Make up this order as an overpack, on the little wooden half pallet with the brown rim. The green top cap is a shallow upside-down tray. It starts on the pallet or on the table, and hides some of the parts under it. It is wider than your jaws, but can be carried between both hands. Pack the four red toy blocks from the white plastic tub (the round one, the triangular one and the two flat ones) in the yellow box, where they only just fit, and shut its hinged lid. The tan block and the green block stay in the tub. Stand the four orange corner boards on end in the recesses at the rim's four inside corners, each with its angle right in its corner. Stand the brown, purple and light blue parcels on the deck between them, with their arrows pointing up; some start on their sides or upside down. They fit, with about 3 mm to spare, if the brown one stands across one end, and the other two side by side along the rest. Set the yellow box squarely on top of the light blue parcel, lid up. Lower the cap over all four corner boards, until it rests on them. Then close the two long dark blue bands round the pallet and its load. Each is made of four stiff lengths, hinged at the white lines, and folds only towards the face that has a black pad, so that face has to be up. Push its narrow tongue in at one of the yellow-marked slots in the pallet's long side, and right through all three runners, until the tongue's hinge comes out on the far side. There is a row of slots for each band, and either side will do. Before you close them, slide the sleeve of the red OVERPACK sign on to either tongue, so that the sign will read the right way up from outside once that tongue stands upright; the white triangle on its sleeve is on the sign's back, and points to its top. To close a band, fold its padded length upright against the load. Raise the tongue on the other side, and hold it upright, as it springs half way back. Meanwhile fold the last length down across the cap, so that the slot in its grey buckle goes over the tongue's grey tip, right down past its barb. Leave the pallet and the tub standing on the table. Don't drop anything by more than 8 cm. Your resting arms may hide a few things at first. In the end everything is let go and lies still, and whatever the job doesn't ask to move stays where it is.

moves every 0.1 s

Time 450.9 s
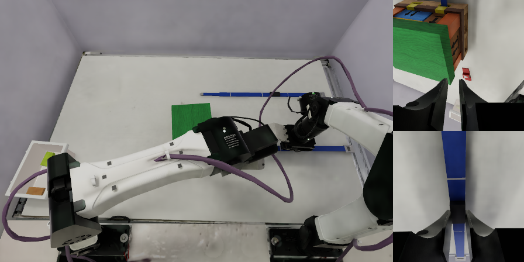C563 R584674318492600499501501600019 L501637300501593537507537407014

L477485514490449487500
L480500515489448487500
L484506516489448487500
L487505517490448485500
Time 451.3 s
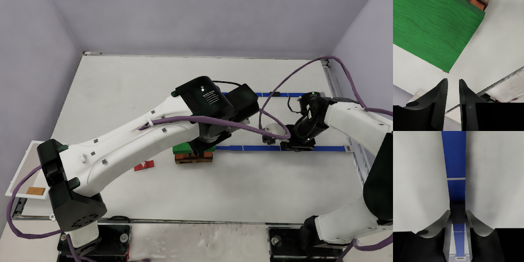C563 R584674318492600500501501600019 L494634307497596529554526420014

L490499519492449483500
L490495519493449481500
L494500524494449480500
L497506529495450478500
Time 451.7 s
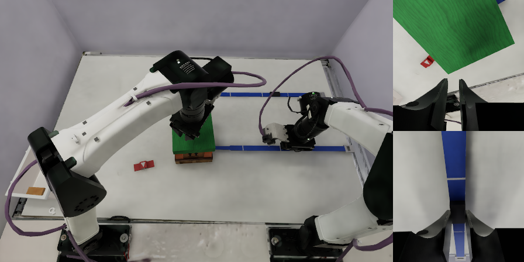C563 R584674318492600500501501600019 L488635314499597522588511454014

L498515529496454479500
L497523528497458481500
L498525517498471486500
L501522511500482490500
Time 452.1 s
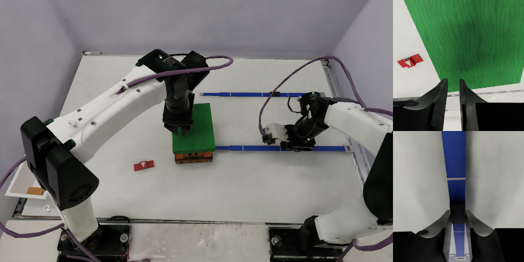C563 R584674318492600500501501600019 L483644321502599517599500490014

L501520501498491496500
L499520495495495501500
L493525489490497505500
L488536482485497509500
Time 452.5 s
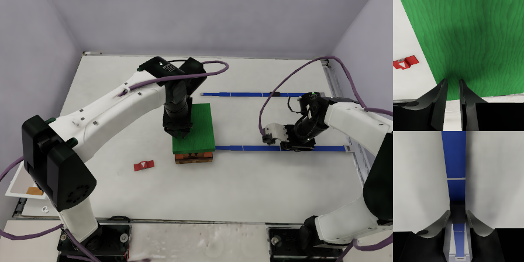C563 R584674318492600500501501600019 L483648320502599516600499494014

L489536490490498511500
L490536497495498512500
L491536497495498512500
L490536497495498511500
L488536497494498512500
L488536497494498511500
L489536497494498512500
L489536496494498512500
L488536497494498512500
L488536497494498512500
R498500501499499500506 L488536496494498511500
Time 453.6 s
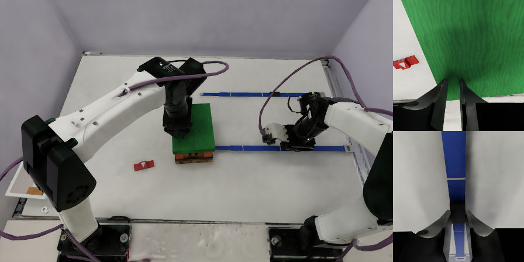C563 R584674318492600500501501600019 L483648320502599516600499494014

R495500503 L488536496494498511500
R493499504 L488536496494498511500
R492499505498499500500 L489536497493498512500
R492498506 L489536497493498512500
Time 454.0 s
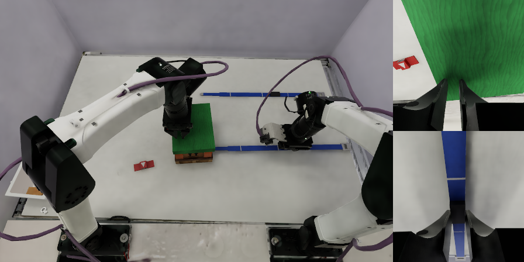C563 R582674319492600499499500600019 L483648320502599517600499494014

R493498506497500501500 L488536497493498512500
R492498504496500501500 L489536497493498512500
R492498503496500501500 L489536497493498512500
R493499501496500501500 L489536497493498512500
